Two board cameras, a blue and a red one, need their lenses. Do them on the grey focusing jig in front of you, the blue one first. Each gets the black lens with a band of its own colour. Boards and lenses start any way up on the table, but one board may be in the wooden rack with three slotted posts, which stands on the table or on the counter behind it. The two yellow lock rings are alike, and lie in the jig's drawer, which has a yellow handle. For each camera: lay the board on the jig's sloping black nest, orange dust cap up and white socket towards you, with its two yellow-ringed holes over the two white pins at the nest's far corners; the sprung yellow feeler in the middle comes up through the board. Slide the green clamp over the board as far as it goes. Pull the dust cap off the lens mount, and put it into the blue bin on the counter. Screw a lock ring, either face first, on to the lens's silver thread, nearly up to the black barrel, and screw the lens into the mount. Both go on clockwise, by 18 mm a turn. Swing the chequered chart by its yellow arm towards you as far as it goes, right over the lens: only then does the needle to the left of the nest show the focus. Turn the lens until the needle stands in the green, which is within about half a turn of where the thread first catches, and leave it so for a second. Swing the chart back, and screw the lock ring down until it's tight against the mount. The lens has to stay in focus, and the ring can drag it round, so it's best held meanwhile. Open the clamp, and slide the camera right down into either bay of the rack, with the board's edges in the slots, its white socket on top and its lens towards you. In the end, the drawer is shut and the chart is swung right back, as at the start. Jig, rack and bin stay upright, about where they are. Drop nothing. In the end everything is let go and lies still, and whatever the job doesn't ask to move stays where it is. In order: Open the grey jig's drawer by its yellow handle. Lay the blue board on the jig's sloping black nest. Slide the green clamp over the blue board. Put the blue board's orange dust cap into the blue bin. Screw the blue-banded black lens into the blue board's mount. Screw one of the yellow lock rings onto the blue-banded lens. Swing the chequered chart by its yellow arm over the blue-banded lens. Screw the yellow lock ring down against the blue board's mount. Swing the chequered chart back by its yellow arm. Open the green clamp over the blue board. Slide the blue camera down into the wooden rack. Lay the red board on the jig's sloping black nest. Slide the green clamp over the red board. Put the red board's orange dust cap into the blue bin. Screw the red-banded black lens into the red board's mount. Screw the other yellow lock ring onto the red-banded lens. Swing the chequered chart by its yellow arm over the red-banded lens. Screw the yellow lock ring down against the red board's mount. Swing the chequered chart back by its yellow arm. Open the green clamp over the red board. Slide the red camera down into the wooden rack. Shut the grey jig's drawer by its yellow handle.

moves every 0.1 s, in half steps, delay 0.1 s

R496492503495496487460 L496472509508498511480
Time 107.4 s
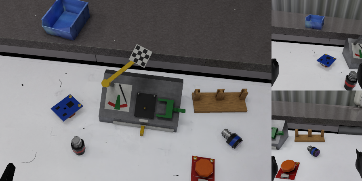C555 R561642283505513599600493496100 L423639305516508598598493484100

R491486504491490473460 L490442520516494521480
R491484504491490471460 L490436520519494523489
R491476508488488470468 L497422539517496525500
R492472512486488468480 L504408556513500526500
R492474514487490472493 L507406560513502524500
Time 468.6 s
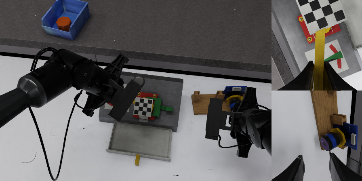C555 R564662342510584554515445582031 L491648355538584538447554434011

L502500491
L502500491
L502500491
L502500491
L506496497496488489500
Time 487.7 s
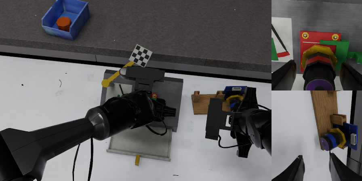C555 R564662342510584554515445582031 L504661354506581558599501487056

hold
L500500500502514510500
L500502500506526519500
L500502502507536527500
L500502502506538529500
L500502502504528522500
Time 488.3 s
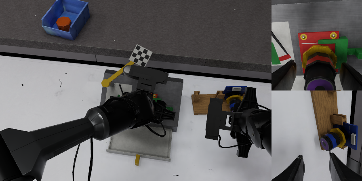C555 R564662342510584554515445582031 L504661354506581558596510476056

L502502502504516511500
L502502502501506504500
hold
L502502502500504502460
L502502502500502502460
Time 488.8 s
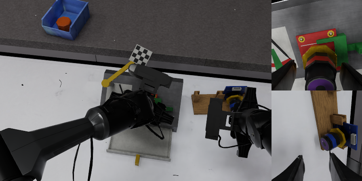C555 R564662342510584554515445582031 L504661354507581558593516467049

L502502502500502502460
L500502502500500502466
L500502502500500502466
L500502502500500500466
L500502502499490494490
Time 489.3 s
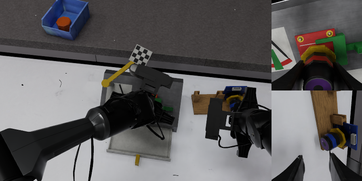C555 R564662342510584554515445582031 L505661354507581558593517466034

L500502502497480486490
L500502500496472480490
L498502500496468476490
L498502500494460471490
L500502500494458467490
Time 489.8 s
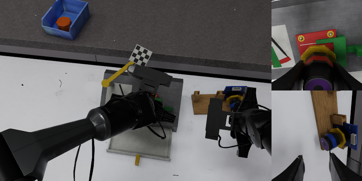C555 R564662342510584554515445582031 L505661353506581559596511474034

L500500500494460469490
L500500498495466472490
L500502498497478482490
L500502498498488490490
L500502498499494494490
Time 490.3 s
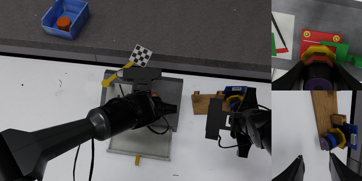C555 R564662342510584554515445582031 L504661353506581558600495497034

L498502500
hold
hold
hold
hold
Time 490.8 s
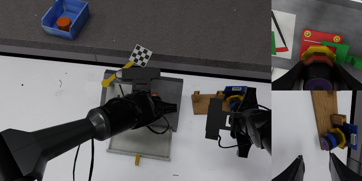C555 R564662342510584554515445582031 L504661353506581558600494499034

hold
hold
hold
hold
L500500498499492494490
L500500498498482488490
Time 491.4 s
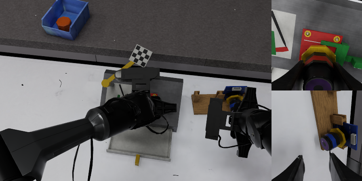C555 R564662342510584554515445582031 L504661353506581558600492500034

L500500498497476482490
L500500498497474482490
L498500500498482488490
L498500500499490494490
hold
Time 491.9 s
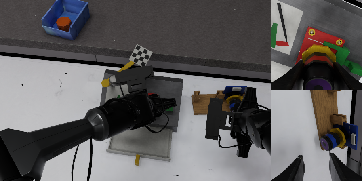C555 R564662342510584554515445582031 L504661353506582557598483514034

hold
L498502500500500502528
L498502500500500502528
L498502500500500502524
L498500500500500502506
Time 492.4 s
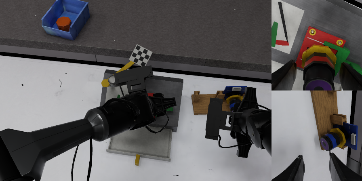C555 R564662342510584554515445582031 L504661353506582557597482515056

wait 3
L500504508500496498500
L501508514499494494500
L501508516501494494500
L503508516501496496500
L503510514
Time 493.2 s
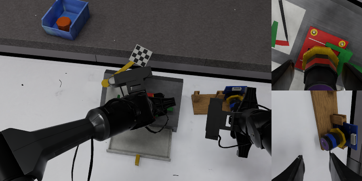C555 R564662342510584554515445582031 L504662354506582557597481517061

L502512512500498498500
L504510511
L504504509
L503498507
L503494507
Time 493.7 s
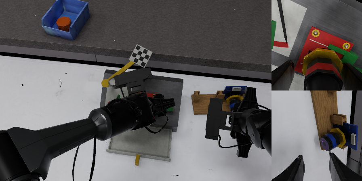C555 R564662342510584554515445582031 L504665355505582557597482518061

L503494506
L503496504502500498477
L502498502500500498477
L502500502500500498487
L498500500500498500491
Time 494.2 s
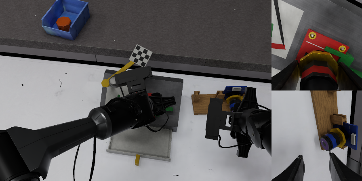C555 R564662342510584554515445582031 L504664356506581558596480517047

L498500500500498500492
L498500500500498500492
hold
hold
L498500500503520516490
L498500500506538529490
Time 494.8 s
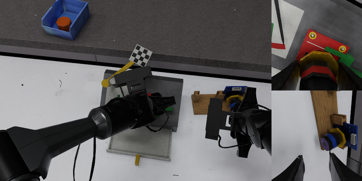C555 R564662342510584554515445582031 L504664356506582558596480518047

L498502500508554541490
L500502500508558543490
L500502500509560545490
L500502500509560545490
L500502500509566549490
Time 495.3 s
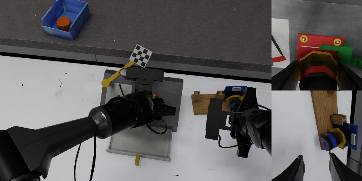C555 R564662342510584554515445582031 L505664356507581558599500489047

L500502500510574555490
L500504498509558545490
L500504498509548539490
L500504498510542533490
L498504498510540531490
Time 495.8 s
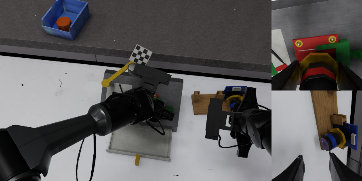C555 R564662342510584554515445582031 L505664356508582557594512469046

L498504498510538531490
L500504498510538531490
L500504498509536529490
L500504498507534527490
L500504498507530525490
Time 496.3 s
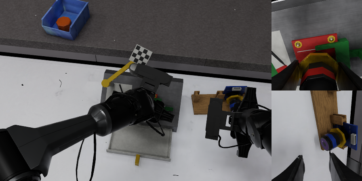C555 R564662342510584554515445582031 L505664357508581557593515466046

L500504498506528523490
L498504498506526521490
L498504498503522518490
L498504498503518514490
L498504498500514512490
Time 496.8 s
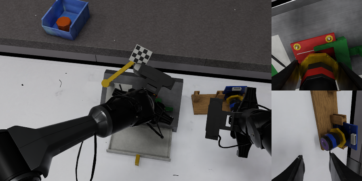C555 R564662342510584554515445582031 L505664357508580559589521460047

L498504498500510508490
L498504498499506506490
L498504498
L498504498
L498504498498500502515
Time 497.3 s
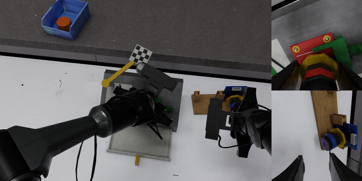C555 R564662342510584554515445582031 L506663357508580559586524455048

L498504498498500502515
L496504499497488493510
L502494502493470473500
L505484503494466469500
L507484503494468471500
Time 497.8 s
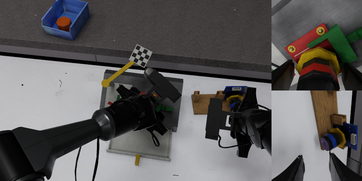C555 R564662342510584554515445582031 L505666356505580560573537443061

L502476489495472474500
L496470476495476483500
L491458465495480487500
L490452457494482489500
L495446452496484489500
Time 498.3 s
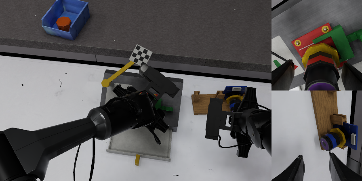C555 R564662342510584554515445582031 L504661353505581558579532448061

L496442456496486489500
L496432476498492488500
L495424495499500486500
L491416518507512482500
L484410536512520479500
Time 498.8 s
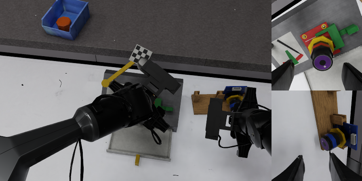C555 R564662342510584554515445582031 L503648348509581558577531445061

L468412547522524477477
L460418548527526479477
L459428542529522480487
L462434538531518482500
L473464528527512483500
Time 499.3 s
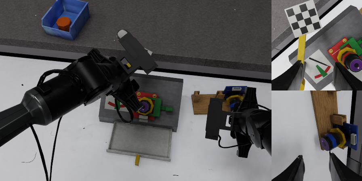C555 R564662342510584554515445582031 L494633355525573564566536434039

L484488521521508482500
L495502517513504481500
L502506512507500482500
L507504507503496481500
L509504504500494480500
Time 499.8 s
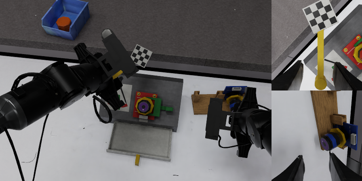C555 R564662342510584554515445582031 L487631358531564570558546433039

L509506504498494480500
L509508504498492478500
L509508504498492478500
L513502504498492478500
L515498505498492478500
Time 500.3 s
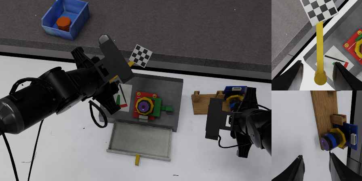C555 R564662342510584554515445582031 L485633358531564571557547433039

L517494505498492478500
L518494507496492478500
L519494505496494478500
L519494505496494478500
L517496505496494480500
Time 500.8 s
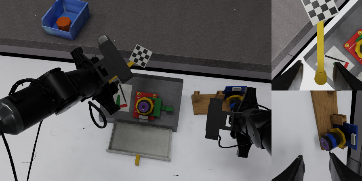C555 R564662342510584554515445582031 L485633358532563571558547433038

L511498504497494484500
L507502503496494491500
L502504502497496494500
L502506502
L502504502
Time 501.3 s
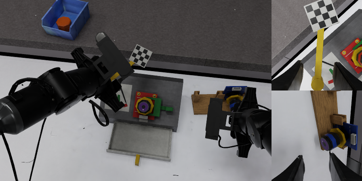C555 R564662342510584554515445582031 L486632358535561571563541434038

hold
hold
hold
hold
L506498511504500499500
L512500522506502497500
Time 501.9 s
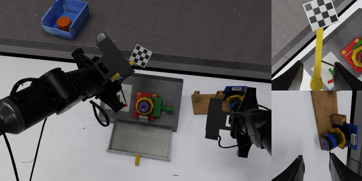C555 R564662342510584554515445582031 L487633358535561571563541434038

L516512530
L516522534502502500500
L514528530500500502500
L511528524499500504500
L505516513
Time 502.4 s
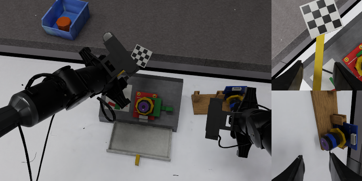C555 R564662342510584554515445582031 L490638364535561571564540434038

L501502508
L499492504502500500470
L498490502502500500470
L498490500502500500483
L500492498
